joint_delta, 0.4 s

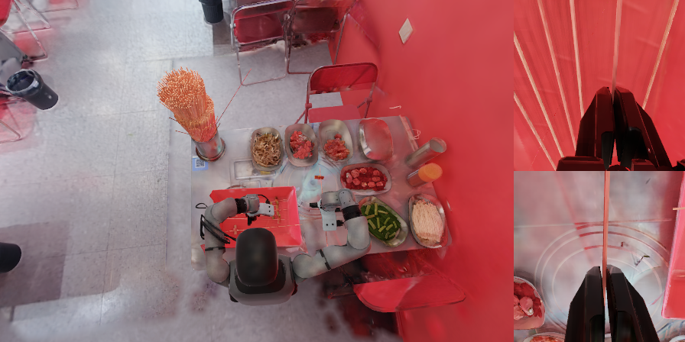R joints -108 -92 95 8 -6 -80 73, 207 -266 174, -7 -13 -99, 4 99 -13, 2. L joints -109 23 -108 8 -72 57 -39, 214 21 46, -27 -1 -96, -96 4 27, 2. Camera 32 9 1161, 35 -1 -94, -5 -100 -1

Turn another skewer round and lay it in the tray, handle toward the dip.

R500500500500500500500498 L534479493520505493529498
